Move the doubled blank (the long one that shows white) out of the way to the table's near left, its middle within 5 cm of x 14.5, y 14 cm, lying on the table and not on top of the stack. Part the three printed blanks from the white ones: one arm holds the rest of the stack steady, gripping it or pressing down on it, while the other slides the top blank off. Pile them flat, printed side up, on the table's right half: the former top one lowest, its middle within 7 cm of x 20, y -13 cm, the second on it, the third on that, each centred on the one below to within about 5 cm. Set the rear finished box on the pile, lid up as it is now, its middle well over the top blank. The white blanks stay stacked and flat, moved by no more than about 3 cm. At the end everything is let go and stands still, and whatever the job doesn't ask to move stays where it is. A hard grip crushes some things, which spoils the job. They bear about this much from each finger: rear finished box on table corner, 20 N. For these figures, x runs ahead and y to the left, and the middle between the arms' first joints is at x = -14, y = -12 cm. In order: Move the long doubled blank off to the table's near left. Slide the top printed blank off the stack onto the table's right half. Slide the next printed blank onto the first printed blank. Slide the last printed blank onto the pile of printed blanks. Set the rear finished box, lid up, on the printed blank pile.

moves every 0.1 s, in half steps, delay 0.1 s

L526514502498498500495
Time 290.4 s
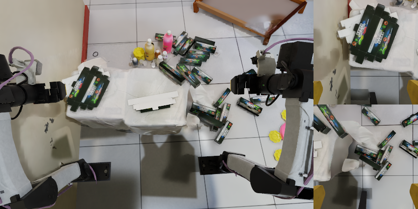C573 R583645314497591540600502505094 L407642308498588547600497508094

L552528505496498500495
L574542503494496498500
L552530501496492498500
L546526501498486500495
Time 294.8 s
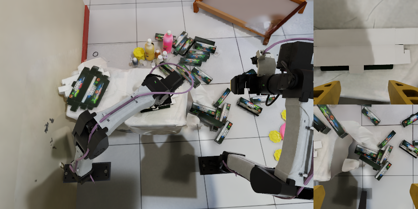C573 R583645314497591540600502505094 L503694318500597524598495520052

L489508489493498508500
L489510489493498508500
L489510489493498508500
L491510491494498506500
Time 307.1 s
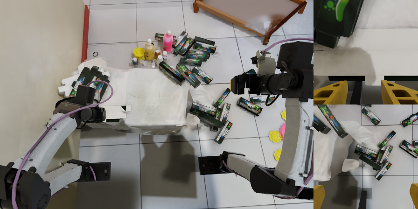C573 R583645314497591540600502505094 L432700302499598521600499506037

L458500561488532497492
L456498567490532497500
L469498552492528497500
L469500552492528497492
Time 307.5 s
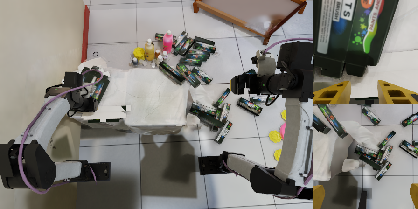C573 R583645314497591540600502505094 L423700313501599516600499496029

L467502552490528497492
L456504565488526495500
L465504550490522497500
L467504546488524495493
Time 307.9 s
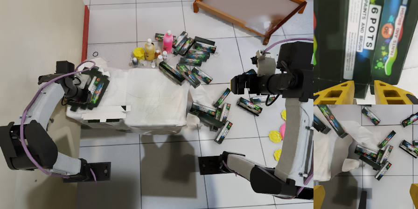C573 R583645314497591540600502505094 L416700323503599513599499486022

L467504546486526495493
L456506559486526495500
L465508542488520495500
L468508538486522493493
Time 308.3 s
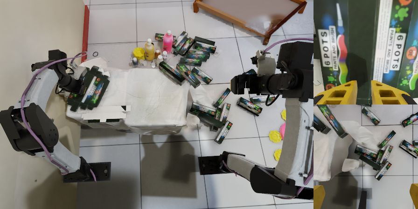C573 R583645314497591540600502505094 L408700333504599510597498476015

L468508540484524493493
L461510553484524493500
L468514536484520493500
L475514522484518493492
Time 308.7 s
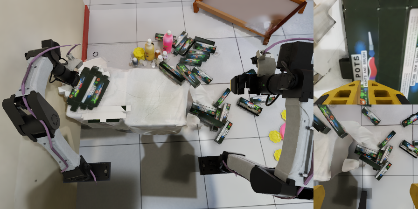C573 R583645314497591540600502505094 L401700344505600507594498467008

L483512513481516491492
L485512515484516493500
L487514511486512493500
L492518501484510493500
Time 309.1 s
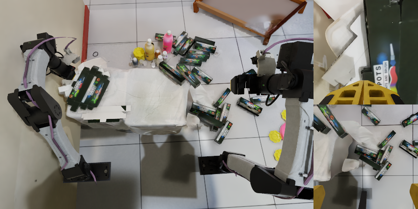C573 R583645314497591540600502505094 L396699350506600504592496460000

L494516496484508493500
L496516498486508493500
L496518496486506493500
L496518496486506493500
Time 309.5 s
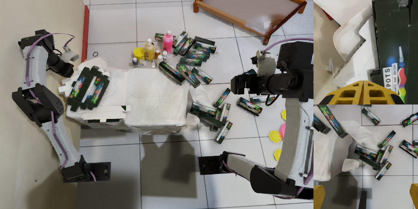C573 R583645314497591540600502505094 L394699352506600502590495456000

L496520496486504493500
L499520490488504493500
L505520484488502493500
L507518482488502493500
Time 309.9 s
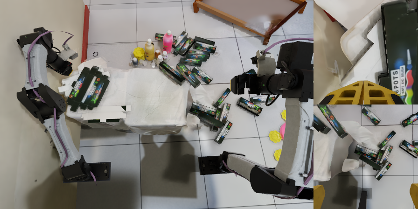C573 R583645314497591540600502505094 L392699355507600501589494455000

L507518484488502495500
L507518488490500495500
L505520490492500495500
L505518492492500495500
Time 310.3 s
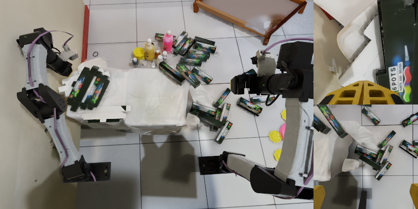C573 R583645314497591540600502505094 L392700353507600498589493454000

L504512494496500496500
L504504496
L502498498
L502496500
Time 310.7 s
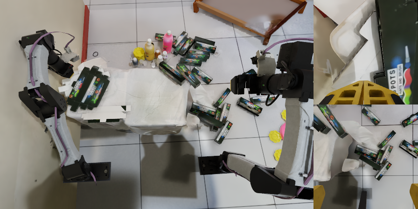C573 R583645314497591540600502505094 L393702352509599495588490454000

L500494502
L500494502
L500494500
L500494500
L498492502
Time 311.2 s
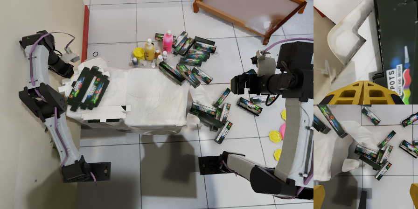C573 R583645314497591540600502505094 L393703352510599494588488454000

L497486508
L499484508
L498484506
L496496504
L494510502
L494524496
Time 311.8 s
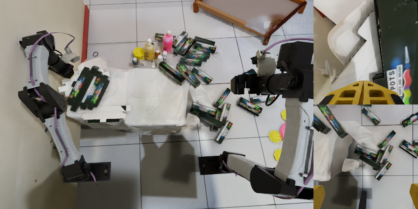C573 R583645314497591540600502505094 L393703352509599495588490454000

L494536494
L494536496
L496528500
L498520502
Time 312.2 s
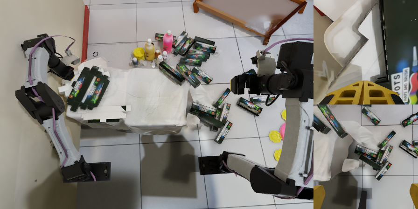C573 R583645314497591540600502505094 L392707351510599495589489455000

L500518502
L500520498
L500520496
L500520496
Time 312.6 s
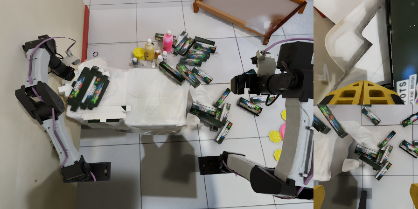C573 R583645314497591540600502505094 L392709352509600496589490455000

L502516496
L502512496
L502512496
L502514496
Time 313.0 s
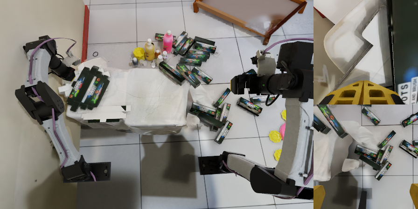C573 R583645314497591540600502505094 L392709352509600497588490454000

L502514496
L502512496
L500512496
L502512496
L502512496
